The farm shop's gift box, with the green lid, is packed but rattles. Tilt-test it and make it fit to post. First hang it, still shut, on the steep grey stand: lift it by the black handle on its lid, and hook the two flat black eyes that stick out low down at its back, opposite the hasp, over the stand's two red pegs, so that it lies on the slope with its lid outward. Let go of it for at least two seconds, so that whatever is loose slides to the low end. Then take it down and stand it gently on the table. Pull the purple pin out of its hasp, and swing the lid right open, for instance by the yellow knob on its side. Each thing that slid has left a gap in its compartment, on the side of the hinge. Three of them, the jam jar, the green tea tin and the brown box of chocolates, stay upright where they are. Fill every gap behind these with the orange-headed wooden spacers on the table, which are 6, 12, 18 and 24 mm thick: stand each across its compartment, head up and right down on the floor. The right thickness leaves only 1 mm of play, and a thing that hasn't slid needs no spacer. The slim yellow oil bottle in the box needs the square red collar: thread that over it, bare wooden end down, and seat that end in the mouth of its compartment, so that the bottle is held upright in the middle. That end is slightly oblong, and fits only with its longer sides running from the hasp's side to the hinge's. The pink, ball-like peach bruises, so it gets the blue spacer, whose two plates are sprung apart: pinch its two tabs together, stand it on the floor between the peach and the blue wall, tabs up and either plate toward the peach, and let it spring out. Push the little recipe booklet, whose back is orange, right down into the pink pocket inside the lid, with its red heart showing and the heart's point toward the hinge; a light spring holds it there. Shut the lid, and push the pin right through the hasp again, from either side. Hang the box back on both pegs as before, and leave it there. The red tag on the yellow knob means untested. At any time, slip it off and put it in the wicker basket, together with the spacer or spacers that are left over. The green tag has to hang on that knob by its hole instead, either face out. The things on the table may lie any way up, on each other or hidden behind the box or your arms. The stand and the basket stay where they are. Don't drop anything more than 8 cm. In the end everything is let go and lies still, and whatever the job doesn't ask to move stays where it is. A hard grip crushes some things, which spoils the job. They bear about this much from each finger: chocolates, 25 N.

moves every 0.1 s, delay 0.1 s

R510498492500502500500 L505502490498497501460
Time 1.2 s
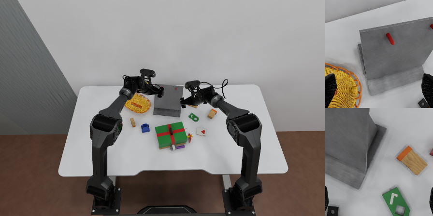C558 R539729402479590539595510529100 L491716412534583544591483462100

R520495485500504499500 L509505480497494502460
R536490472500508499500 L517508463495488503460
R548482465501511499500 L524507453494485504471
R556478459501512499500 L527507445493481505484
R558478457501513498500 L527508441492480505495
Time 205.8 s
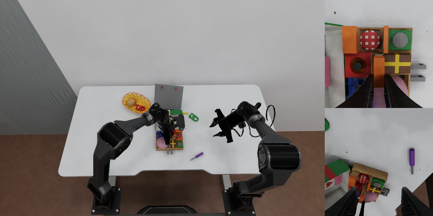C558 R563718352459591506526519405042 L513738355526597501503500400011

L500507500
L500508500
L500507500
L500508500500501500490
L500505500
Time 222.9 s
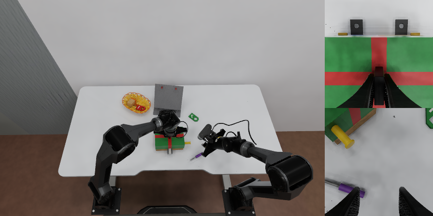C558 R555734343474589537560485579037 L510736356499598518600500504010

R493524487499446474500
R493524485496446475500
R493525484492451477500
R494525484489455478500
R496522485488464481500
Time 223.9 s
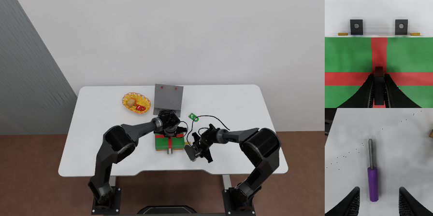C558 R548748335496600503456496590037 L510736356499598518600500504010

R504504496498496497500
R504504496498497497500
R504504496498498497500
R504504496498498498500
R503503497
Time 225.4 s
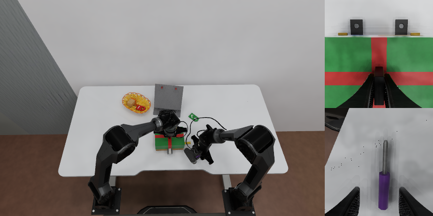C558 R549752333501600498451502587037 L510736356499598518600500504010

R498512505503502501500
R499509504502502501500
R498505503
R498503503
R498501503
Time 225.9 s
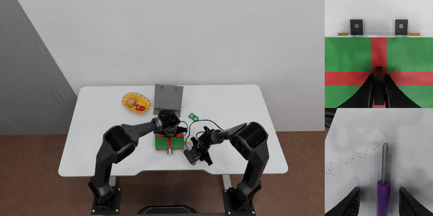C558 R549757333501600498451502587037 L510736356499598518600500504010

R498501503
R498501503
R498501503
R498501503
R498501503
R498501503502501502463
R498501503502501502463
R499501502501501501478
R500501501501501500490
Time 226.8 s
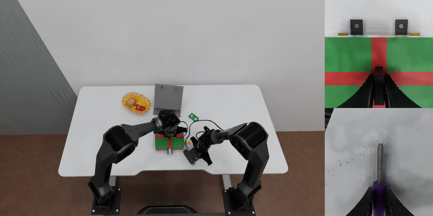C558 R549757334500600499451500587011 L510736356499598518600500504010

R500501501501501500490
R500501501500501501490
hold
hold
hold
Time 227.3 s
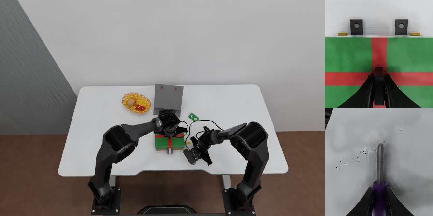C558 R549757334500600500451500587011 L510736356499598518600500504010

hold
R501490499501501500490
R502480497502501499490
R505472491506504497490
R508467486510507496490
R506471484514508496490
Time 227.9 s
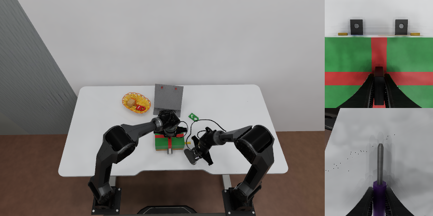C558 R550752333501600504454497589011 L510736356499598518600500504010

R504476486516508497490
R496483492518507500490
R489487497518506502490
R480492504518507504490
R475496510517508505490
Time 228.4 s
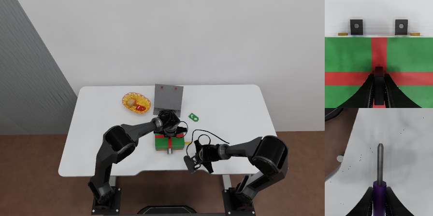C558 R549745327504597524461479590011 L510736356499598518600500504010

R472503515516511507490
R469508519515512507490
R468510523514514510490
R469510525513514511490
R475508523510512511490
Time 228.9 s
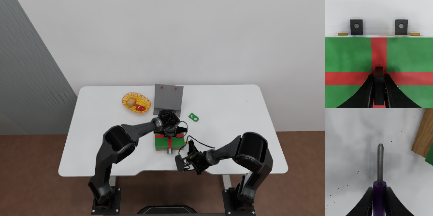C558 R539750332502591541477461589011 L510736356499598518600500504010

R479506521509511510490
R483503518507509508490
R486501516506508507490
R490497513505505505490
R493495510505502503490
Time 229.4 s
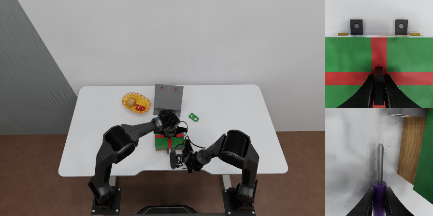C558 R533755337498589546493454588011 L510736356499598518600500504010

R495494509504501502490
R496493508504501501490
R497493507504501501490
R497494507504501501490
R497495506503501501490
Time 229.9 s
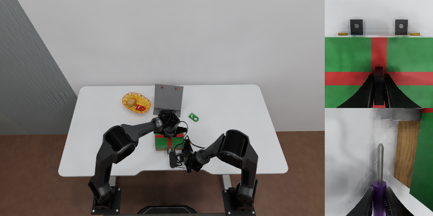C558 R532755338498588548494452587011 L510736356499598518600500504010

R497496504
R498497502
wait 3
R497499500
R494499499
R494499499
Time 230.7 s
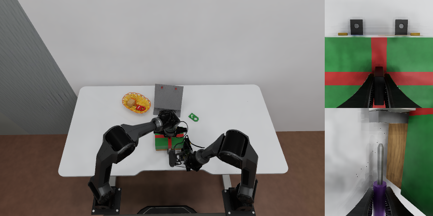C558 R531754340498586550495450586011 L510736356499598518600500504010

R493500497
R494501496
R496502497
R499503497
R501503497
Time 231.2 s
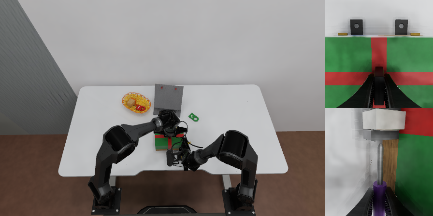C558 R528752340497586551496449586011 L510736356499598518600500504010

R501503496
R501503497
R501503497
R501503497
R500502498
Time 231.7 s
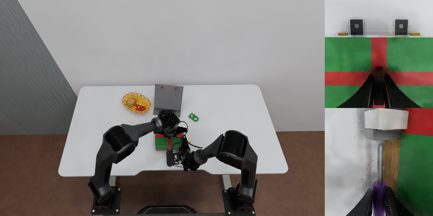C558 R528753339497586551496449586011 L510736356499598518600500504010

hold
hold
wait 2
R498500500500500501490
R495500500
R493500499
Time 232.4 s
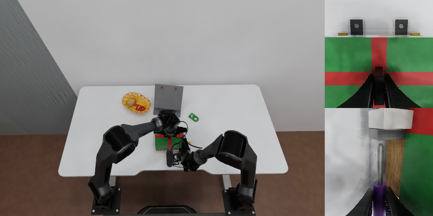C558 R528753339498586550496450586011 L510736356499598518600500504010

R492500499
R496500500
R498500500
hold
hold
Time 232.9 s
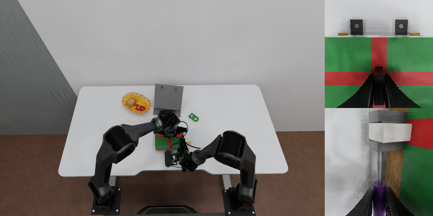C558 R526753339497586550496450586011 L510736356499598518600500504010

hold
R494499500
R489499499
R491499500
R491499500
R491499499
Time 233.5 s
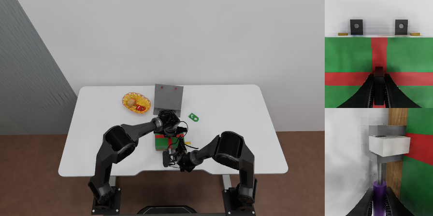C558 R524753339497586550496450586011 L510736356499598518600500504010

R490499499
R493499499
R492499500
R491499500
R490499499
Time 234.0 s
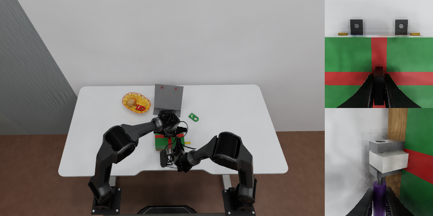C558 R520753339497586550496450586012 L510736356499598518600500504010

R494499500
R497500500
hold
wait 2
R499499500500500501514 L500500500500500500524
R499499500500500501509 L500500500500500500524
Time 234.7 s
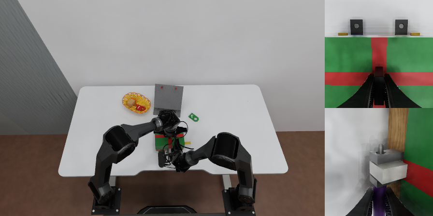C558 R519753339497586550495450586012 L510736356499598518600500504013

R499499500500500501506 L500500500500500500517
hold
hold
hold
hold
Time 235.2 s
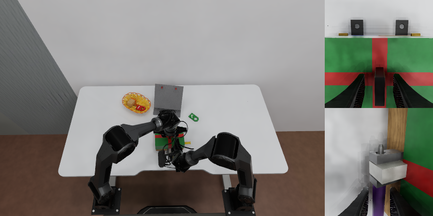C558 R519753339497586550496450586020 L510736356499598518600500505032

hold
hold
R501490493 L500490497
R502480487499501501500 L501480494
R514469478496506507540 L502475493
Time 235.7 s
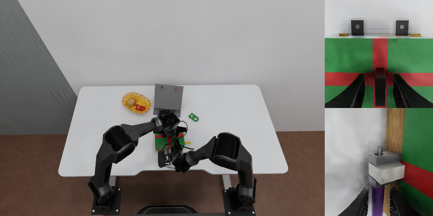C558 R518752338496586550496449586020 L510736356498598518600501505032

R527463473493512512540 L504474493500501499500
R544458477489520519526 L505481496
R553457483486525524508 L504488497
R555465501486524524500 L504492498
R553475517488521521500 L505493498
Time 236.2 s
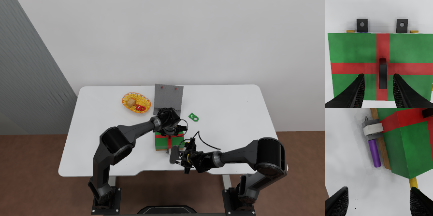C558 R531733331485589543527461588060 L509730355497598518600502505032

R540486526491515516500 L505494498
R528492528494509513500 L505494498
R520497529496506510500 L504495498
R516497531498505509500 L503496499
R513498536499505508500 L502498499
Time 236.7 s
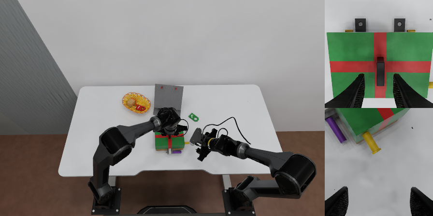C558 R548729340477590536551480584060 L510729355499598518600501504032

R513502540499505508500
R513508549498506508500
R514512557498507508500
R510519567498508509500
R506525571498508509500
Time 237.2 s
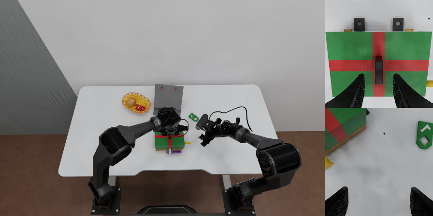C558 R553732359470589534560490579060 L511729354499598518600500504032

R499530568497506508500
R494532563497505507500
R490530551498504506500
R488527541498503504500
R490520529499502503500
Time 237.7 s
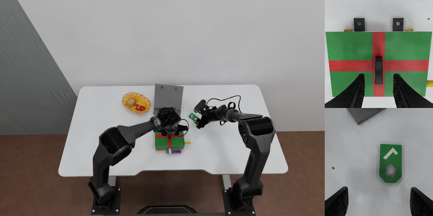C558 R552744385465587534567497574060 L511729354499598518600500504032

R492515521
R496509511
R497505506
R498502502
R498501502
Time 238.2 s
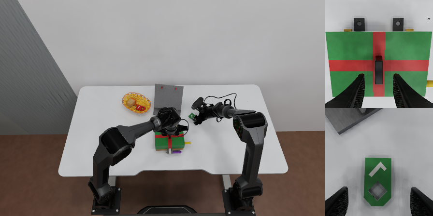C558 R551749392465587535568498573060 L511729354499598518600500504032

R498501501
R498501501
R498501500
hold
hold
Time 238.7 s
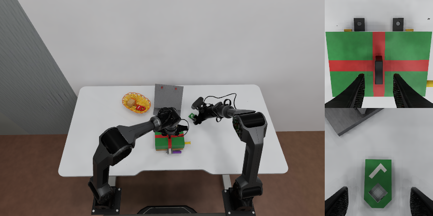C558 R550749392464587534568499573060 L511729354499598518600500504032

hold
hold
R497507504
R493514507
R492517507
R494515507
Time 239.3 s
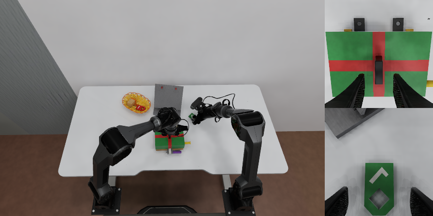C558 R549752393463587533569501573060 L511729354499598518600500504032

R496511506
R499507507
R501503505
R502502504
R502502502
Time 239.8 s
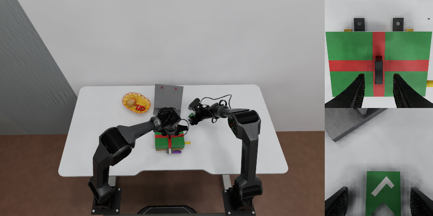C558 R546756394463587533568502573060 L511729354499598518600500504032

R502501502
R502502502
R503502502
R502501501
R502501500
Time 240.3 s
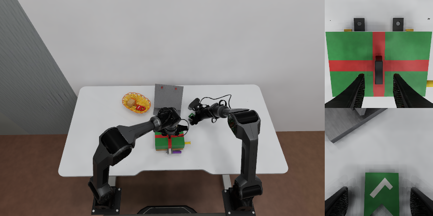C558 R546756395463587534568501573060 L511729354499598518600500504032

R502501500
hold
hold
R501501499500500500462
R501501499500500500462
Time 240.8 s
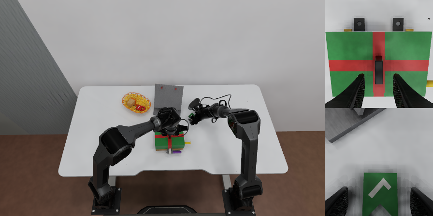C558 R547756395464587534568500573053 L511729354499598518600500504032

R500501499500500500476
R499501498499501501490
R499501498499501501490
R500501498499500501490
hold
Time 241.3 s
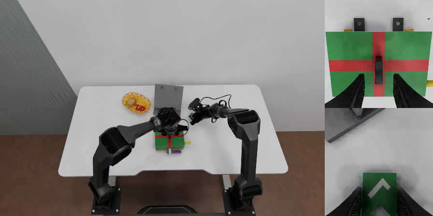C558 R547756395464587535569500573033 L511729354499598518600500504032

hold
hold
hold
R501491499499501500490
R503481499498503500490
R508475498491511503490
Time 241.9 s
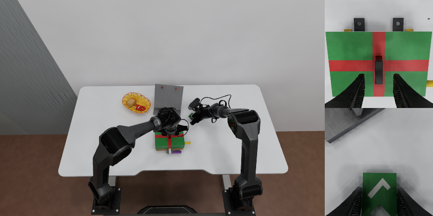C558 R547756395464587534569500572033 L511729354499598518600500504032

R512469499486517506490
R518468498479528509490
R523468496474536511490
R522470486469542512490
R520472476466545513490
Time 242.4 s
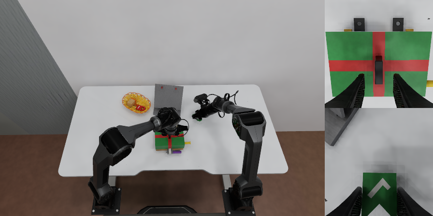C558 R552748391464591520587525542033 L511729354499598518600500504032

R513475463465546514490
R508477455464546514490
R500484447464546514490
R493488443464547515490
R485494445464547515490
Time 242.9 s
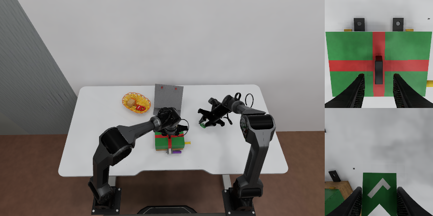C558 R556742372454589498583543463033 L511729354499598518600500504032

R480498449464547515490
R477502458466544514490
R475505466468542514490
R477505477473536512490
R480505485477531510490
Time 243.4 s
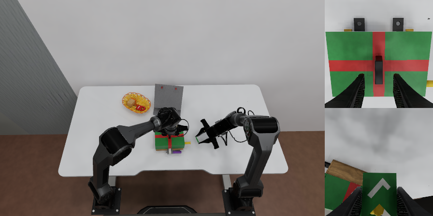C558 R547744351435575491534519408033 L511729354499598518600500504032

R486505491483523506490
R490505494487518504490
R494503499493510502490
R497501501497505501490
R499500502
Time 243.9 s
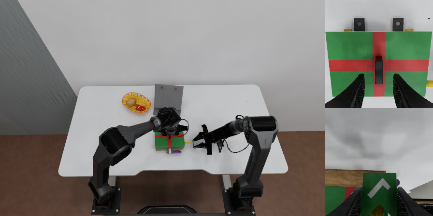C558 R543746347427569496506501400033 L511729354499598518600500504032

hold
hold
hold
R496500500
R493500500499501500490
R492500500
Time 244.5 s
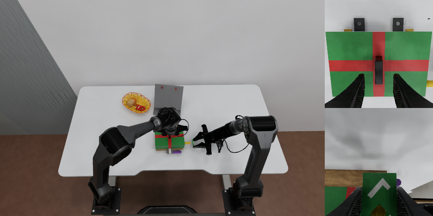C558 R542746347427569497505501400033 L511729354499598518600500504032

R492500500
R495500501
R497500501
R499501501500500501490
R499501501500500502490
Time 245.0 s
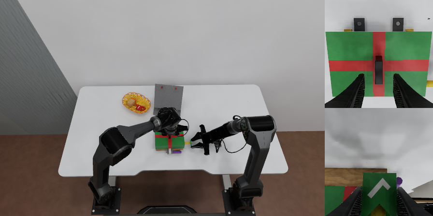C558 R539747347427568496505500400033 L511729354499598518600500504032

R499502501
R499502501500500503490
R498502501500499503490
R498502500500499504490
R497501500501499504490
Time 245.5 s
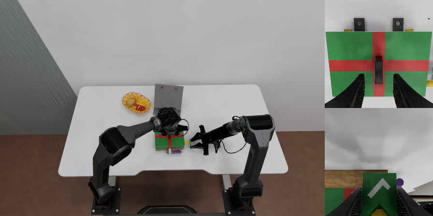C558 R539748347426567496504499400033 L511729354499598518600500504032

R497501500501499505490
R495501500500499506490
R494500499500499506490
R493498499500499506490
R492497500501499505490
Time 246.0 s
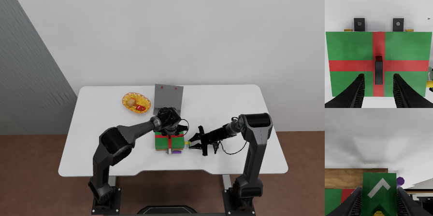C558 R537748347422562496504499400033 L511729354499598518600500504032

R492497499501499505490
R494497500501499503490
R496497500
R497498500
R498498500
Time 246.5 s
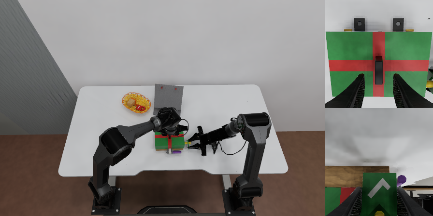C558 R535748347420560496504499400033 L511729354499598518600500504032

R498498500
R499498500
R499498500
R499498500
hold
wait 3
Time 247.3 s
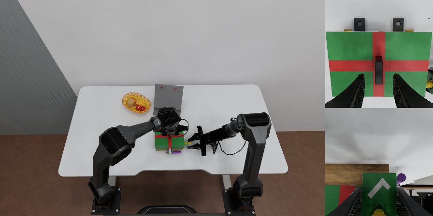C558 R535748346419559496504499400033 L511729354499598518600500504032

R500500501500500500514 L499508503
R500500501500500500510 L499515506501501500500
R500500501500500500506 L498520506
L498523506
R509495500 L498520505
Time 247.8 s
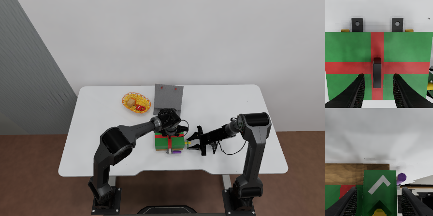C558 R535748347419559496504499400042 L511731355500598518600500503032

R517490500 L498516505
R520487500 L497512505
R519486500 L496509505
R512490500 L496507504
R506494500 L496506503
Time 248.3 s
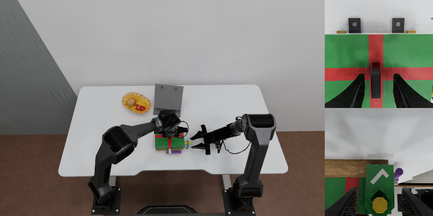C558 R540745347419558496505499400042 L511735355500598518600499504032

R503496500 L496506503
R503497501 L496506503
R503497501 L497505503500500500467
R503497501 L498503502500499500467
R502498501 L499501501500500500482
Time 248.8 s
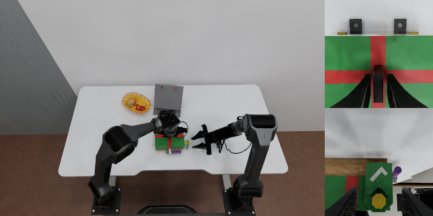C558 R541744347419558496505499400042 L511736356500598518600500503014

L500501500500500500491
L500501500500500500491
L500501500500500500491
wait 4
L500489500
L499478499
L500464501501504493491
L502451505504508486491
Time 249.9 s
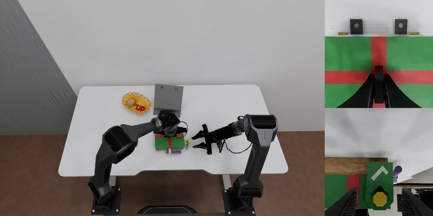C558 R541743347419559496505500400042 L510735356499598518600500503010

L505448509509515480491
L509451511513521477491
L510458514518525479491
L511462515521527482491
L511463518524525485491
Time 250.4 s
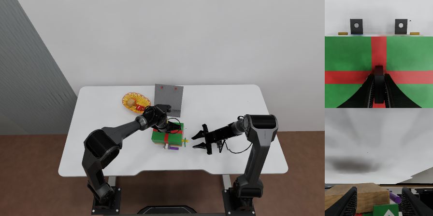C558 R541743347419559496505500400042 L507725358522595523596483477010

L511461521527523486491
L510459527530517486491
L509458532532512485491
L512460539531502483491
L515461544529493480491
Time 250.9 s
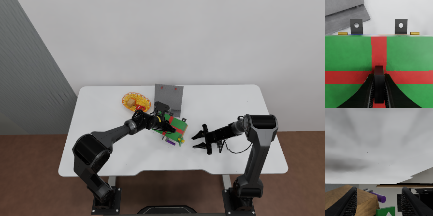C558 R541743347419559496505500400042 L508721364542582540582485445010

L508463548528486481491
L499465550528481484491
L496472547525477486491
L496477545523474487491
L499482539521473488491
